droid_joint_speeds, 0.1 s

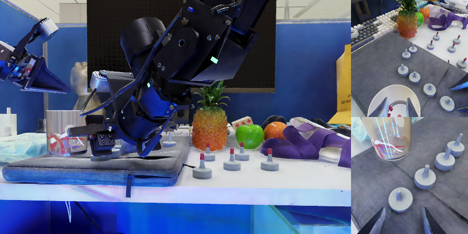R joints 48 120 67 24 6 3, 394 92 47, 66 55 -51, 64 -77 -1, 43. L joints 3 105 72 -7 49 33, 474 203 155, 54 -73 -42, -80 -60 2, 22. Camera -25 -14 116, 100 -1 -3, -1 -100 0

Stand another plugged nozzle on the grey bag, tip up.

[-0.38, -0.69, -0.61, -0.06, -0.31, -0.14, 0.50, -0.35, -0.15, -0.29, 0.46, 0.06, -0.27, 0.75]
